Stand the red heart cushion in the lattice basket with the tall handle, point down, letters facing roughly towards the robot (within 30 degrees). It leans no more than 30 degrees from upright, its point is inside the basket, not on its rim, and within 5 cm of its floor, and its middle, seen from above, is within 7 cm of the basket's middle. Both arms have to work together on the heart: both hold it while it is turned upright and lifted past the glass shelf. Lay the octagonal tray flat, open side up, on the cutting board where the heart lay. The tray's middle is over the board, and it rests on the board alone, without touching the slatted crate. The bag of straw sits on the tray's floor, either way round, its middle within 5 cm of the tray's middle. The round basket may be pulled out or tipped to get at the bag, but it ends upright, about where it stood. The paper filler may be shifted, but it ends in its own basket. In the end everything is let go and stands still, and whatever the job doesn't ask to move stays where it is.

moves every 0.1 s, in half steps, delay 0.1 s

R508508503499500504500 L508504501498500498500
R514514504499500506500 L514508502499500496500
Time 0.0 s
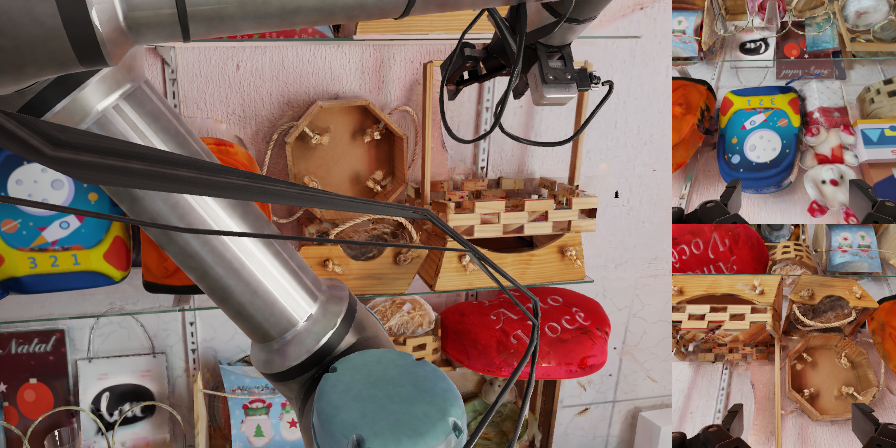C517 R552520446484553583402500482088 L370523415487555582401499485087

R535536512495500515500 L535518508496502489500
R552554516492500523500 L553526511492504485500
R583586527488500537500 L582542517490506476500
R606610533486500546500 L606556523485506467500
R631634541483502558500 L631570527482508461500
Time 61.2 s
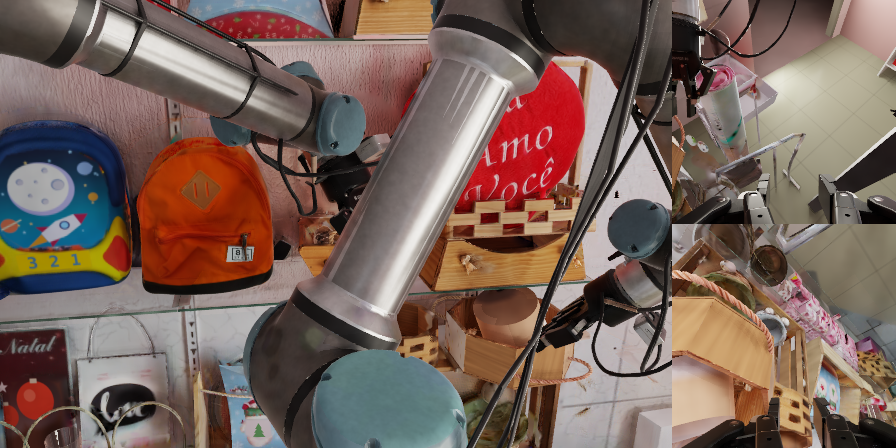C517 R588623464443571540445502417031 L523581444545582465446494416044

hold
hold
hold
hold
hold
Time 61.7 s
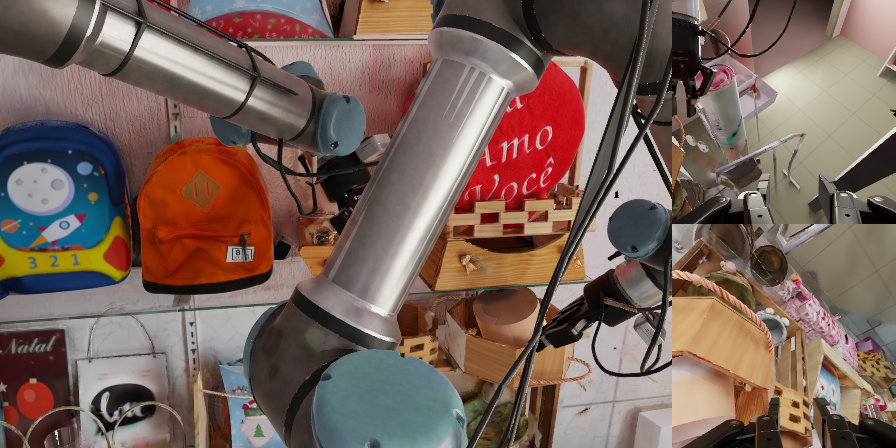C517 R588623464443572540445502417031 L523581444545582465446494416044

hold
hold
hold
hold
hold
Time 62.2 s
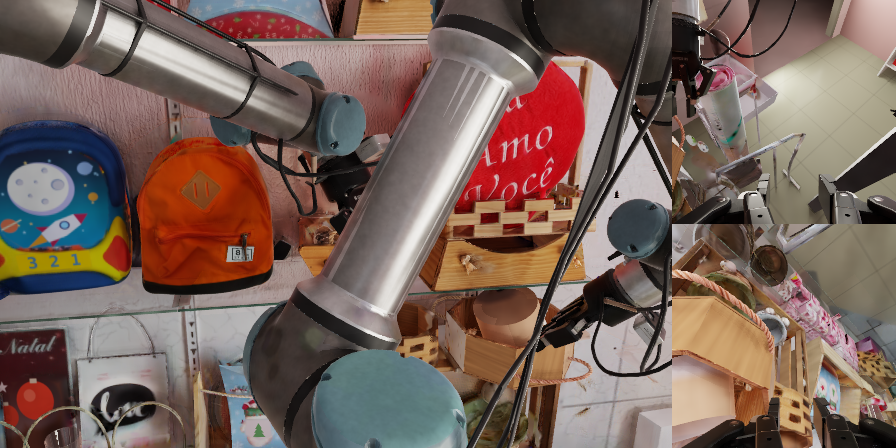C517 R587623465443571540445503417031 L523581444545582465446494416044

done
